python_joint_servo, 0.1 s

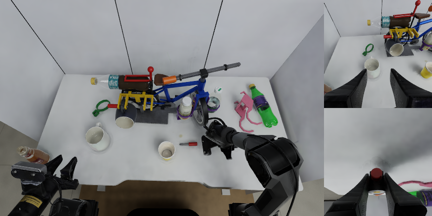R joints 26 109 -48 -38 52 -41, 268 -290 35, 4 -50 -87, 100 9 0, 25. L joints -8 9 -34 1 58 -1, 128 292 292, 86 -11 -49, -12 -99 1, 40. Camera 1 -6 850, 49 2 -87, 3 -100 -1
right.servo_j([0.460, 1.899, -0.833, -0.656, 0.902, -0.724])
right.gripper.move(0.025)
left.servo_j([-0.136, 0.161, -0.601, 0.009, 1.004, -0.014])
left.gripper.move(0.040)

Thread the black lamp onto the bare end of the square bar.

right.servo_j([0.427, 1.744, -0.886, -0.544, 1.015, -0.829])
right.gripper.move(0.010)
